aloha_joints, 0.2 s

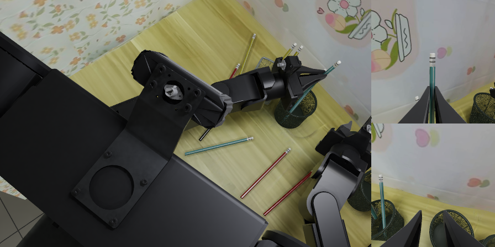R joints -2 36 38 -115 -26 -44 29, 520 -228 170, 91 0 -43, 0 -100 0, 29. L joints 11 3 -32 84 3 -8 -3, 572 -102 198, 76 -64 4, -64 -77 -1, 7. Torso joints 40. Base. Camera 97 -88 908, 28 21 -94, 60 -80 0
[0.186, 0.051, -0.553, 1.471, 0.059, -0.142, -0.048, 0.07, -0.039, 0.620, 0.660, -2.008, -0.459, -0.769, 0.505, 0.29, 0.040, 0.000, 0.000, 0.000]

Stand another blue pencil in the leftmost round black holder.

[0.181, 0.040, -0.573, 1.436, 0.071, -0.119, -0.012, 0.00, -0.039, 0.620, 0.660, -2.008, -0.459, -0.769, 0.505, 0.30, 0.040, 0.000, 0.000, 0.000]
